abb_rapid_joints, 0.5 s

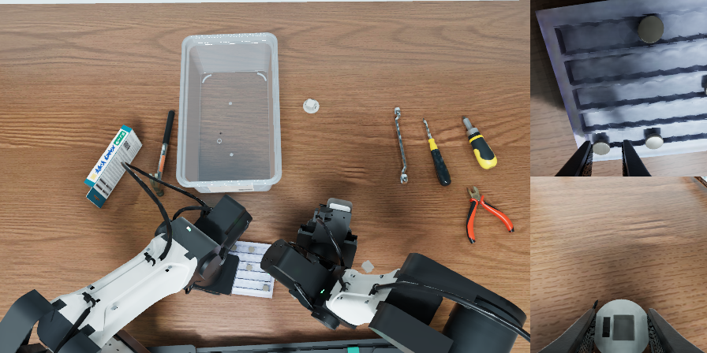R joints 58 102 27 13 54 54, 266 -89 29, 83 -20 -51, -22 -97 3, 32. L joints -40 83 37 -45 1 -24, 155 128 30, -2 0 -100, -22 -98 1, 19. Camera 24 4 926, 34 3 -94, 0 -100 -3
T_ROB_R: MoveAbsJ [57.8,101.8,27.0,12.9,54.1,54.3], vmax, fine, tool0;
T_ROB_R: g_MoveTo 31.7;
T_ROB_L: MoveAbsJ [-40.3,83.2,36.9,-45.1,0.7,-24.3], vmax, fine, tool0;
T_ROB_L: g_MoveTo 18.9;

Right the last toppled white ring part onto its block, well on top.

T_ROB_R: MoveAbsJ [57.7,104.4,26.7,16.5,54.1,54.3], vmax, fine, tool0;
T_ROB_R: g_MoveTo 26.4;
T_ROB_L: MoveAbsJ [-40.3,83.6,35.7,-44.3,0.1,-24.4], vmax, fine, tool0;
T_ROB_L: g_MoveTo 20.0;
